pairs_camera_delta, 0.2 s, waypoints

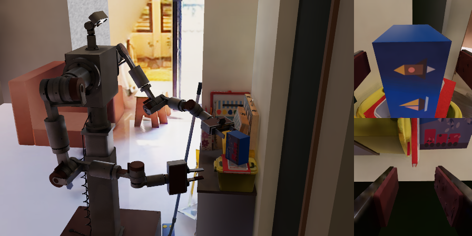R 110 260 1636, 96 -10 25, -1 -94 -34, 34. L 266 81 1751, 48 37 -80, -88 16 -45, 83. Camera 945, 0 -94 -34

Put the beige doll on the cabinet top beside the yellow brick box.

R: position x=+0 y=+0 z=+0 rotation rx=+0.0 ry=+0.0 rz=-0.1 grip=+1 | L: position x=-9 y=-18 z=+9 rotation rx=+0.9 ry=+1.0 rz=-0.3 grip=+1
